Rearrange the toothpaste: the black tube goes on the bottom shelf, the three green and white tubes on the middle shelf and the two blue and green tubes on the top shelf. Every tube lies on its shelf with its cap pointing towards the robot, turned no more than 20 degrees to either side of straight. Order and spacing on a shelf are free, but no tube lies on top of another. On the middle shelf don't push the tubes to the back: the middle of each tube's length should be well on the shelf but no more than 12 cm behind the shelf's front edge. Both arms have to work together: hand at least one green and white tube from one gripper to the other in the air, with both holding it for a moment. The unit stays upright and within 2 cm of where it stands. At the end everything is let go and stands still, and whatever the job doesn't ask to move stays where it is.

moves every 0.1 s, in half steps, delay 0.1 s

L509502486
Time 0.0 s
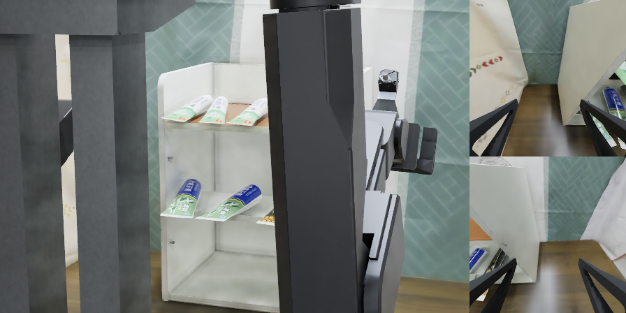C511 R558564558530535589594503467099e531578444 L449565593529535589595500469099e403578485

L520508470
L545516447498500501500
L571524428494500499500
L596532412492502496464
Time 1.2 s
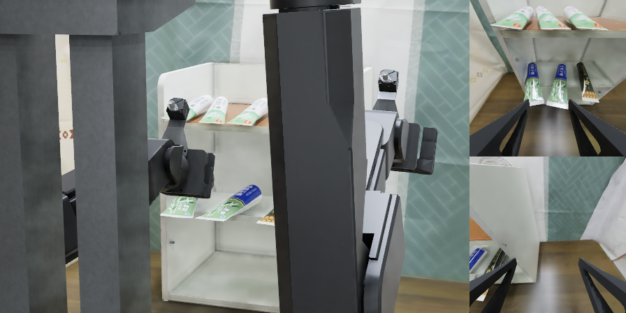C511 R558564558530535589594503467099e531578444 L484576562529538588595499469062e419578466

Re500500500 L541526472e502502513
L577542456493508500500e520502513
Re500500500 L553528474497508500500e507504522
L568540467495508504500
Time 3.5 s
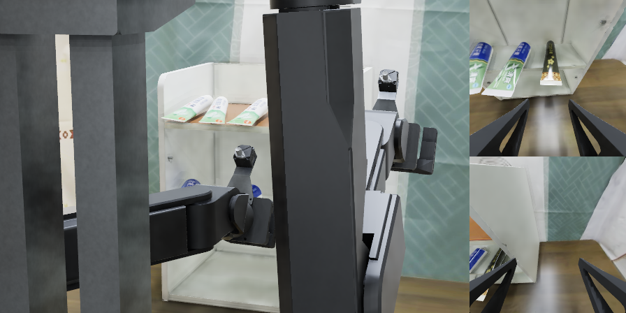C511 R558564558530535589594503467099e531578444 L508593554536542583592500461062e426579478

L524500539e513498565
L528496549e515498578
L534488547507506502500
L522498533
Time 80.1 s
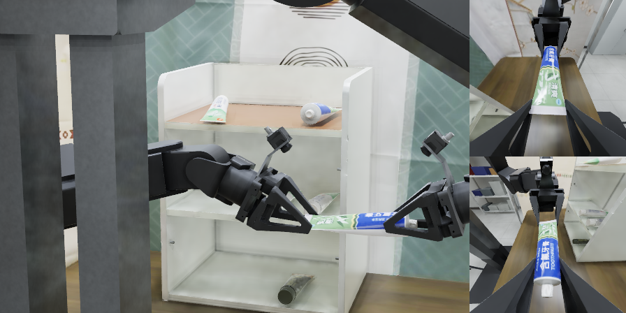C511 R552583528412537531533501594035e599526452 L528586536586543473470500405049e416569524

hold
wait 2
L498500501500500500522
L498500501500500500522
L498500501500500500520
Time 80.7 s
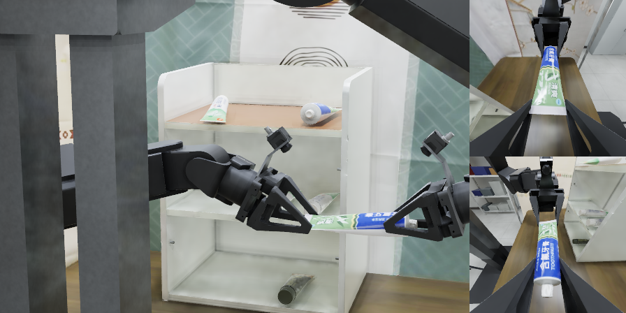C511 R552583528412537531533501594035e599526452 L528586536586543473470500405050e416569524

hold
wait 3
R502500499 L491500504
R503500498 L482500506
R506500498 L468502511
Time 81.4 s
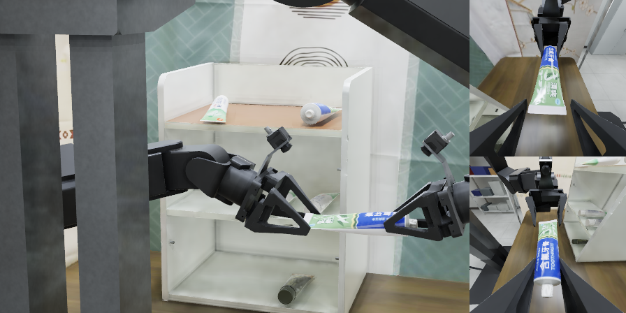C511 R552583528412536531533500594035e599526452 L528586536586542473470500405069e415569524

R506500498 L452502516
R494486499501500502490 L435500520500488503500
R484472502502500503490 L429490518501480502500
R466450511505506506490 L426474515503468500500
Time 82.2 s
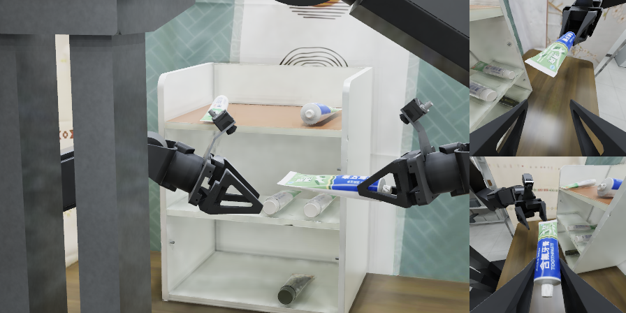C511 R543569536417529547549501587035e598526448 L506579545590543508510498400064e398573505

R407406532509538506490 L407426526505428496500
R398404530509542506490 L415418523502428493500
R397406539509548506490 L427412522504428492500
R391416551509554508490 L431416524504430492500
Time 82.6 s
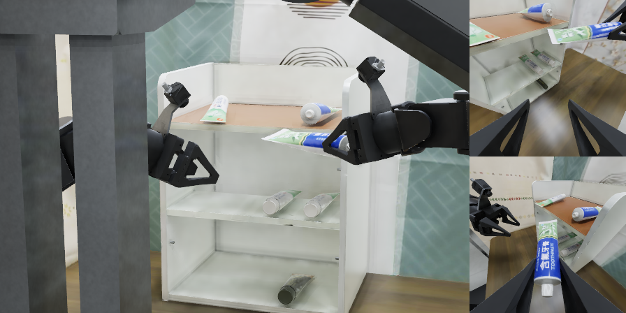C511 R533556547441530575578497562035e595531444 L487569552572545553559502419061e397576481

R389424555506558508490 L434424521501434492500
R400444559503560510490 L443436520501442492500
R403460564500556510490 L450444520502450493500e563504484
R423472571499554508490 L465462513500462497500e534504509
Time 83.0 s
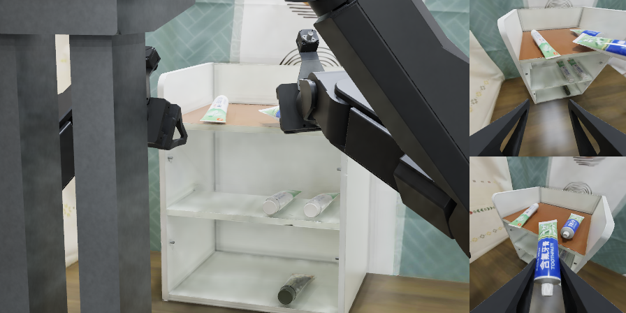C511 R520548559486532594599496516035e573557457 L472556558540543581589501455061e412578468

R439484575498554507490e327566623 L488468507503478498500
R458512568492548506490e352540592 L502476506503490498500
R465518563490540507490 L506484501e491504529
R482508543493524500490 L506488501e472504540
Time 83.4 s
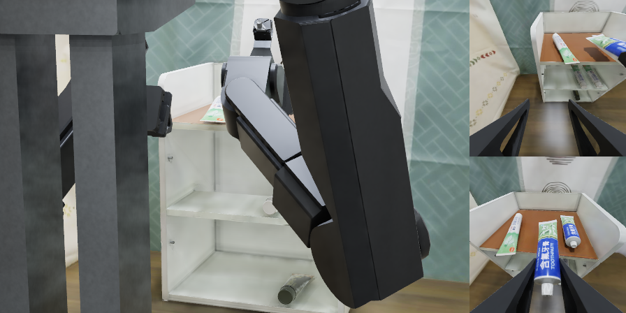C511 R512547570521534591597500477035e543571477 L467553560526544586596500471061e416578468

R488498531498508501490 L507490502507506502500
R497492517 L500496503
R501484512
R497482510
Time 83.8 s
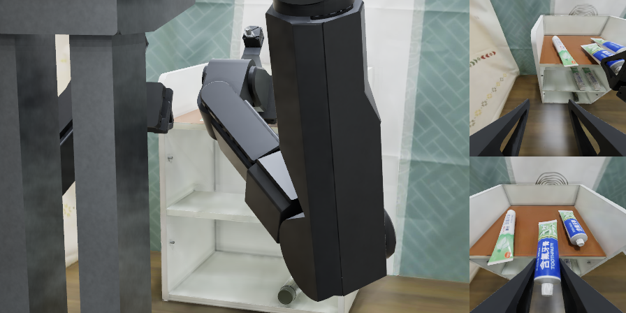C511 R510550573528538588595500470035e536572481 L468552560527542587595500470061e414579472

R497480510
R497480510
R497482510
R496484508
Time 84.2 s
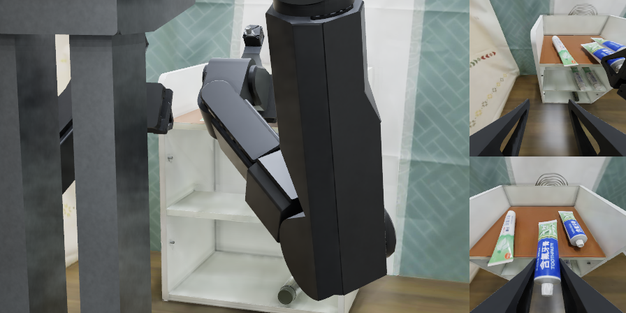C511 R511549574528537588595500470035e536572482 L468552560527542587595500470061e413579472

R496492505
R497498502
R498498501
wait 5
R503500508
R503500515
R508500531
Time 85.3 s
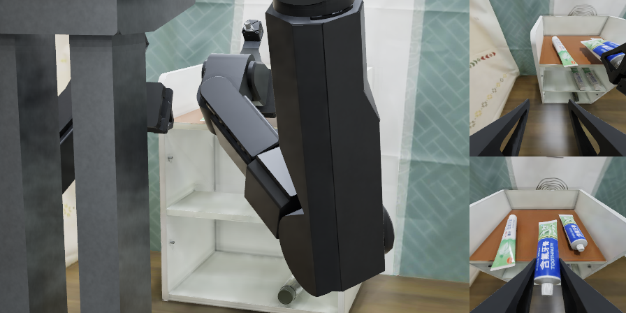C511 R510547575528536589595500470035e536571484 L468552560527542587595500470061e413579472

R512502543
R518506551
R519510553
R516518545496502501490
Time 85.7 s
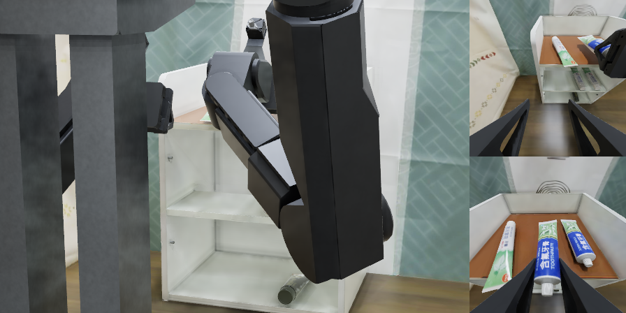C511 R512547583528535589595501470035e537568489 L468552560527542587595500470061e413579472

R517518540
R511520524
R507520512e510494507
R505518504e511496502
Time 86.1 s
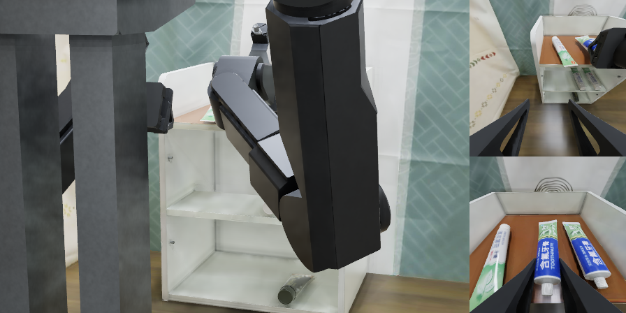C511 R514550590528537589595501469035e537567492 L468552560527542587595500470061e413579472

R504512502
R504510499
R503510498
R503510498
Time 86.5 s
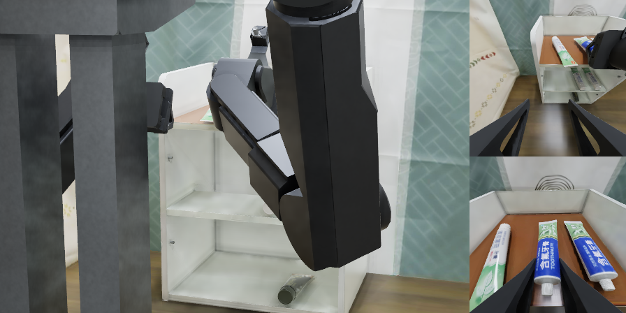C511 R513550591528536589595502469035e537566493 L468552560527542587595500470061e413579472

R503510498
R503508498499500498514
R506508498499500498514
R506506498499500498513
R503508498
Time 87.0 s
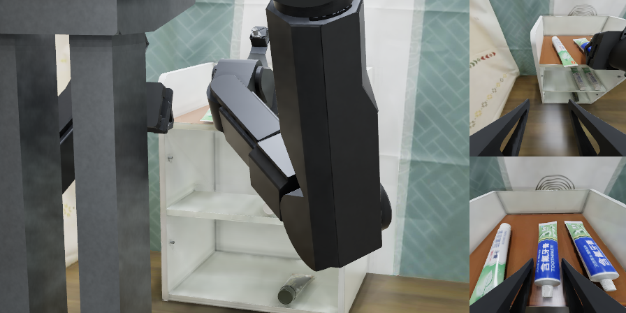C511 R513550591528536589595501470044e537566493 L468552560527542587595500470061e413579472

R500504497
R499504498
R499504498
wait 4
R497500490 L496500505499498498500
R495500479 L492500509496496498500
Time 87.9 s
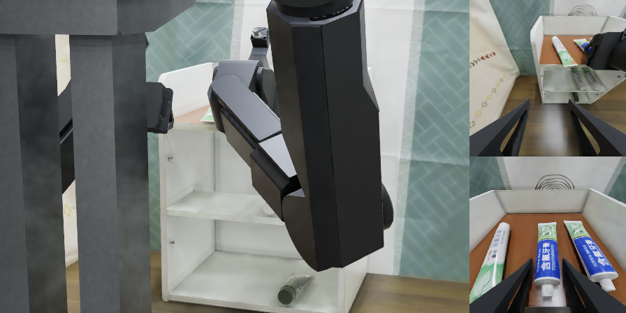C511 R514551590528536589595501470047e538567492 L468552560528542587595500470061e413579473

R489498461 L499498518496492498500
R482500446 L505498526498488497500e515504541
R479498441 L517502533498486497500e521504549
R481494444500496503500 L534506532500494500500
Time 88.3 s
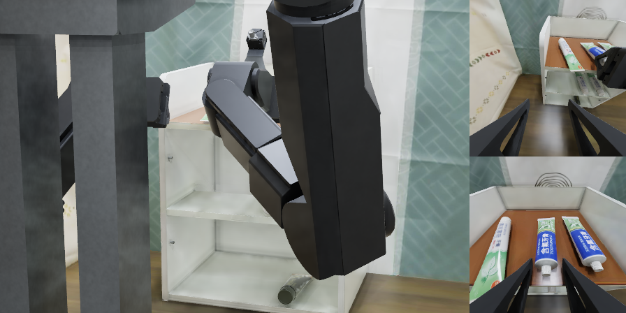C511 R512551584529537588595499469047e539568488 L467550564523542588597496476061e415579477

R503490440500476507500 L544510532498490501500
R524484435502458509500 L555510531498488501500
R560484426504456505500 L575506524498492497500e561496552
R563486431503454508500 L567508523498494501500e538494561
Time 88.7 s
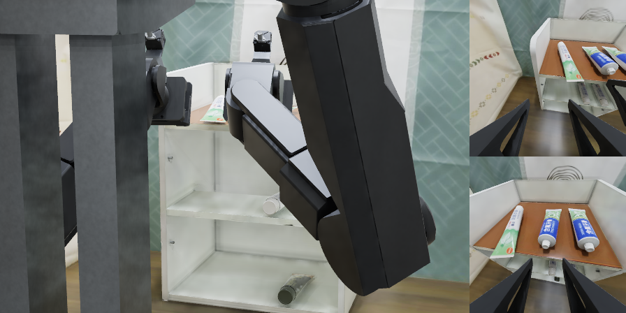C511 R512552573507541591599504490047e551567478 L474551570516542589599496484061e424579484

R569496435505454506500 L576506516502494509500
R578508437504456505500 L576510506499484508500
R588524437500452500500 L571512492494492499500e561488522
R592530440499448498500 L548506492e517492540
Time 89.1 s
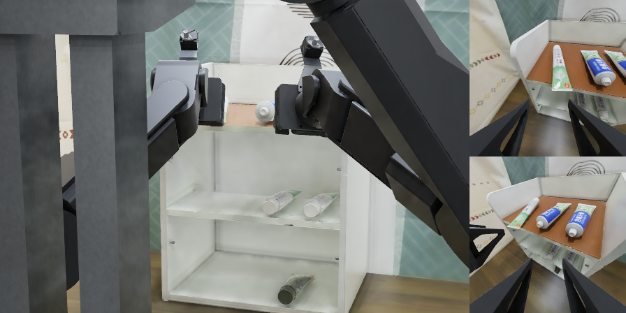C511 R521553560468537587595511530047e578553458 L486551573507541591600499493061e433578491

R609548442496452498500 L508502504
R616560444495454496500 L497506502
R608568445495456496500 L503506500e486496535
R609566452496462498500 L503506500e481494541
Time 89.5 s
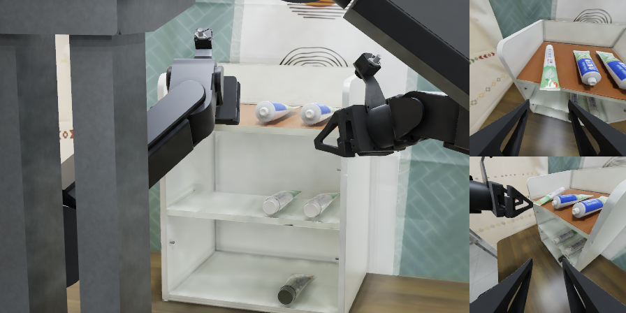C511 R535559545433536566573511568047e595532444 L489551572508542591600498492061e435577497

R598560460502470496500 L504500505504502505500
R591558462502478496500 L500506497
R580552461503482498500 L500506497
R578542467508486497500e490522500 L500506497e491496524
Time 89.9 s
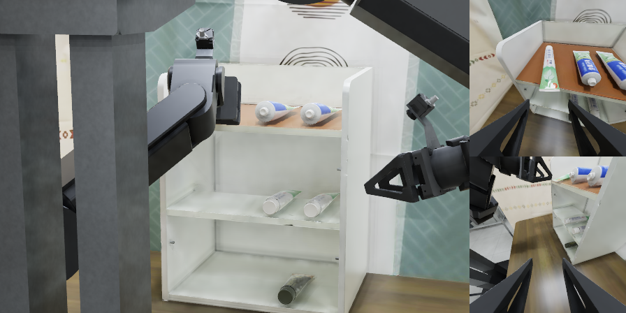C511 R548571534419536547554510584047e598526444 L490551573508540591600500491061e433576501

R565530474510490500500e489522498 L502504496e489494528
R548528474509492506500 L503496500
R525534469506496505500 L496496505
R517530475505504504500 L495498504
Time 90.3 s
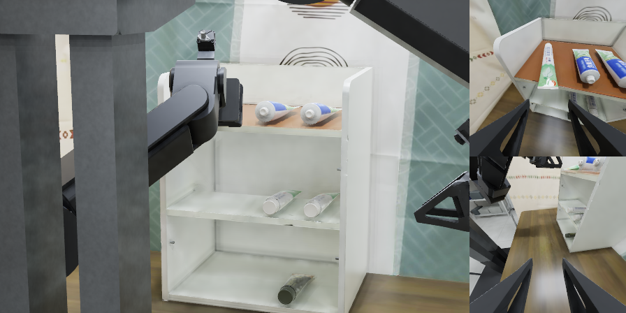C511 R564579525416536540543502590047e598527443 L490552572508542591600500492061e432576503

R506522481504504502500e502490486
R500514490504508502500e503492488
R500508490
R497506490 Le497498512
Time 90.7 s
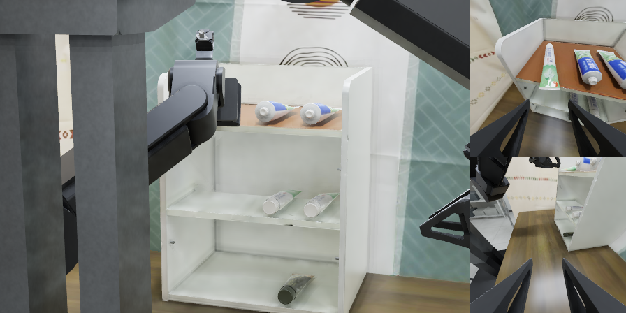C511 R565583523417533545547499588047e598527441 L490552573507541591600500492061e431576504

R495502496 Le497498512
hold
hold
hold
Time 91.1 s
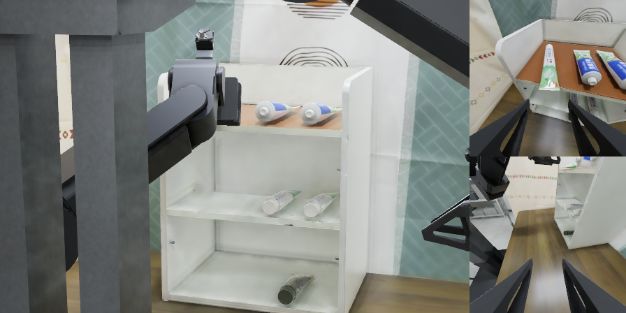C511 R565583522417534545548500588047e598527440 L490551573507541591600500492061e431576505

hold
hold
R497496502
R498498501
hold
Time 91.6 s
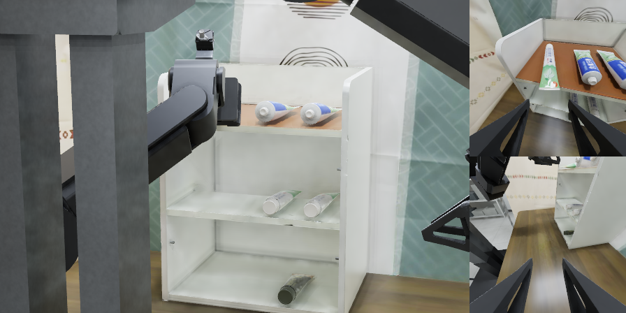C511 R565583522417534545548500588047e598527440 L490551573507541591600500492061e431576506

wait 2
L501500504
L503500510
L503500528
L502498540
L498496551
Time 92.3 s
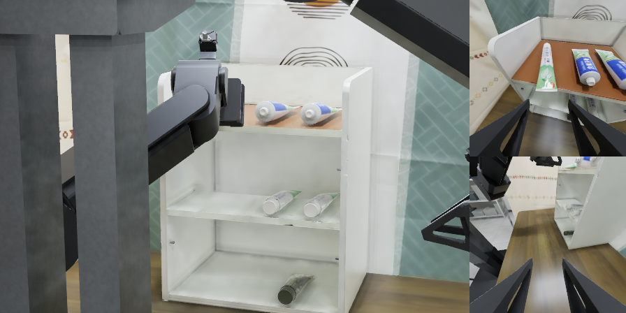C511 R565583522417534545548500588047e598527440 L491552574509542590600499491061e431575507

L495498554
L495504544
L495510534e488488534
L496516518e485492526
